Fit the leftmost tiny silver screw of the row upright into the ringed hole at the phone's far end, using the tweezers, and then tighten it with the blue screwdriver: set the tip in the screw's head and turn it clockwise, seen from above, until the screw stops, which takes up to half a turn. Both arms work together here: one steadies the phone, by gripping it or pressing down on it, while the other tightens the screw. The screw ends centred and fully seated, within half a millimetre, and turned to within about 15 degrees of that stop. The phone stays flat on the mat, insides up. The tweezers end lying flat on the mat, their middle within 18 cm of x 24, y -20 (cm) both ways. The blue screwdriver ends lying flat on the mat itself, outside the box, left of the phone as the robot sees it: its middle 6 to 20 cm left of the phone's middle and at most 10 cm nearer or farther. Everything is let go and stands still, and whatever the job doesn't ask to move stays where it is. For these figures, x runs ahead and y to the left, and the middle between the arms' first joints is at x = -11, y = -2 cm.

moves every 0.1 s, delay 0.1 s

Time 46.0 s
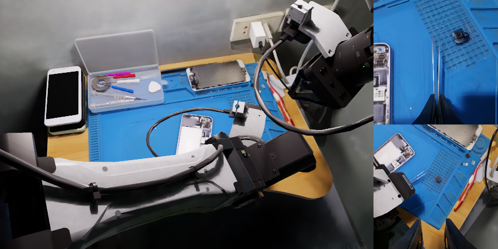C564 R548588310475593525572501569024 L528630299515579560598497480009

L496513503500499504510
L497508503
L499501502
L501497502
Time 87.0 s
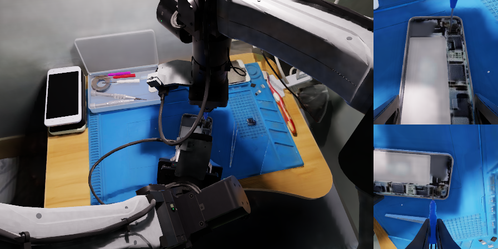C564 R514617318504600493516506599008 L506635293511564576599499486072

R494499514507532501493
R493499515507531501493
R493499515507531501493
R493499515507531501493
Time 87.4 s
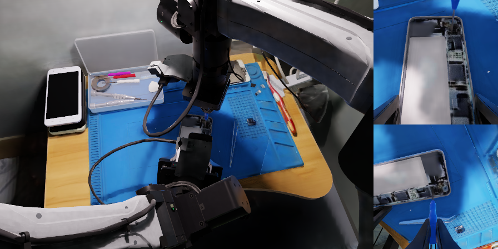C564 R515617318505600492540505591008 L506635293511564576599499486072

R493499515508532501493
R492499516508532501493
R492499516508532501493
R493499516508532502493
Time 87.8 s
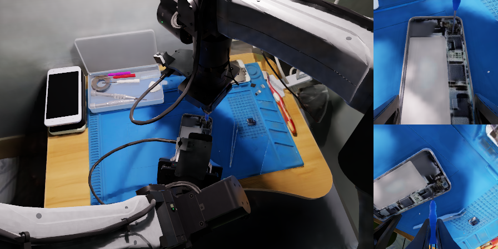C564 R515617317505600492565503576008 L506635293511564576599499486072

R493499517508531502493
R493500517508531502493
R492500516508531501493
R492500516509532501493
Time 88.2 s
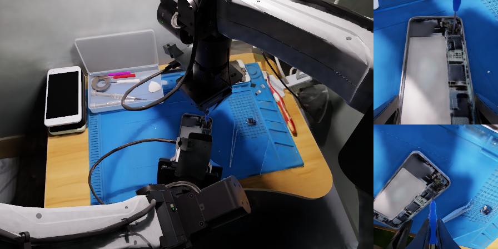C564 R516617316505599491584501554008 L506635293511564576599499486072

R492500517509532501493
R493500517509532501493
R493500518509532501493
R493500518509532501493
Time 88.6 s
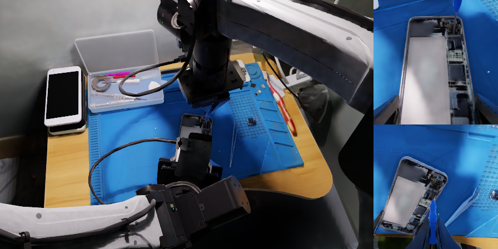C564 R516617316505599491596498527008 L506635293511564576599499486072

R493500518509532501493
R493500518509532501493
R493500518509532501493
R492500518509532501493
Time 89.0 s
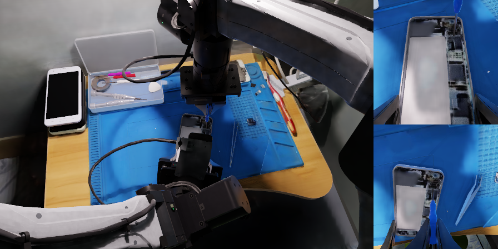C564 R516617315505599490600495498008 L506635293511564576599499486072

R492500518509532501493
R492500519510531501493
R493500519510531501493
R493500519510532501493
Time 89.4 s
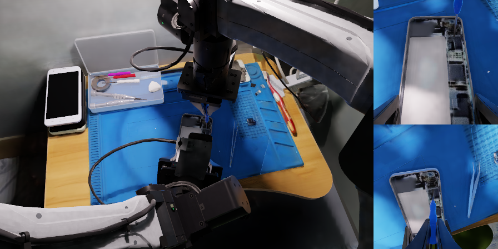C564 R516617314505599490595492470008 L506635293511564576599499486072

R493500519510532501493
R492500519510532501493
R493500519510523501493
R493500519510515502493
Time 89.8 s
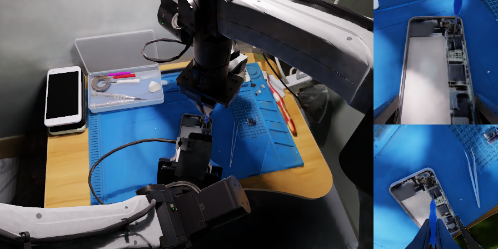C564 R516617313504599489582490444008 L506635293511564576599499486072

R493500519509508502493
R493500519509505502493
R493500519509503502493
R493500519509502502493
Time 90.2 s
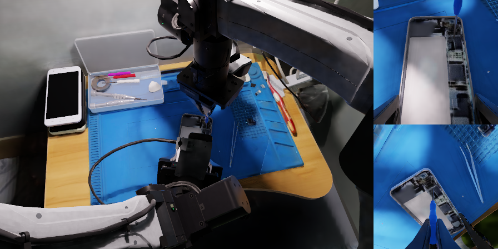C564 R515617313504599489577490437008 L506635293511564576599499486072

R493500519509501502493
R493500519509500502493
R494500517509500502493
R494500517508500502493
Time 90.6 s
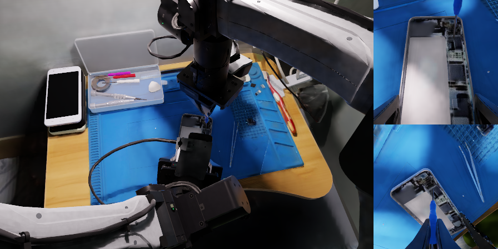C564 R515617313504599489576490436008 L506635293511564576599499486072

R494500517508500502493
R494500517508499502493
R494500516508499502493
R494500516508499502493
R494500516508499502493
R494500516508499502493
R494500516508499502493
R494500516508499502493
R494500516508499502493
R494500516508499502493
R497498508504499501493
R499495501500500500493
R499495500
R499491501
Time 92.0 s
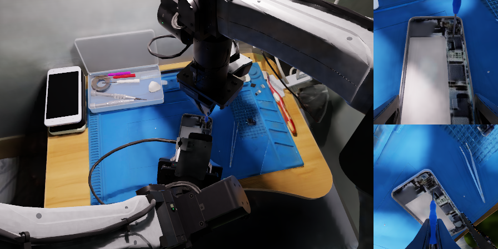C564 R515617314504599490576491435008 L506635293511564576599499486072

R500488500
R499488503501492501493
R498488504502484501493
R499490504502478501493
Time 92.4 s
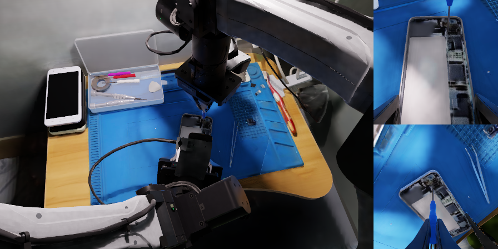C564 R514616315503600492577493436008 L506635293511564576599499486072

R499492505502475501493
R499493504501479501493
R497493506502479502493
R497492506502477502493
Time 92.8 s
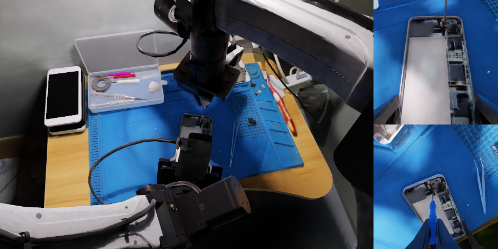C564 R514616317503600495587495451008 L506635293511564576599499486072

R497492505502480502493
R498492503501463502493
R499492501500447502493
R499492500500432502493
